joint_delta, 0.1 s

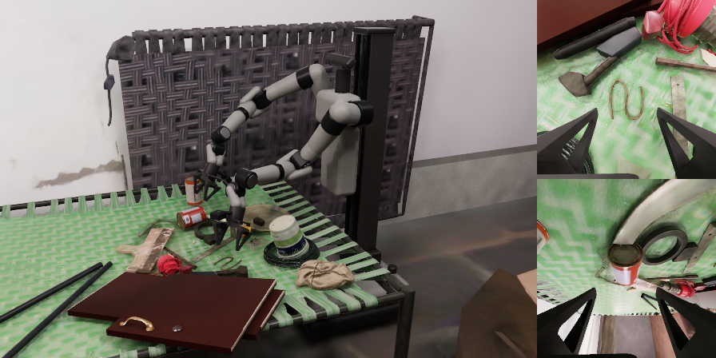R joints -60 29 -70 -77 -80 -36 -33, 550 -84 125, 45 10 -89, -20 98 0, 89. L joints -4 -36 25 -99 -32 67 10, 533 245 60, 37 32 -87, 53 -84 -8, 89. Camera 917 1699 848, -32 -88 -34, -94 34 0

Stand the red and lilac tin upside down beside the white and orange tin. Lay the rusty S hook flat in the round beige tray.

R530442523590452490534499 L420536581618525491498501
